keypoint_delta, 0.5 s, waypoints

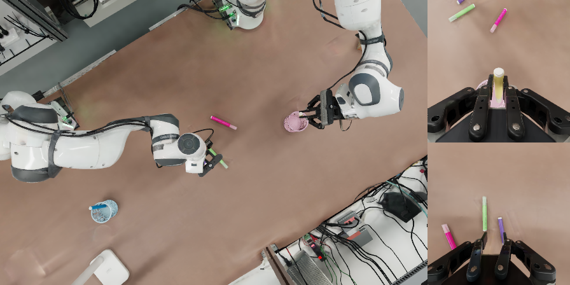R -59 1291 3, 6 99 -9, -72 -2 -70, 40. L 357 1170 164, -62 79 -2, -5 -2 100, 14. Camera 1382, 0 100 4, 100 0 0

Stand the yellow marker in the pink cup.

R538556524516496481521498489 L500488491494496482493495510
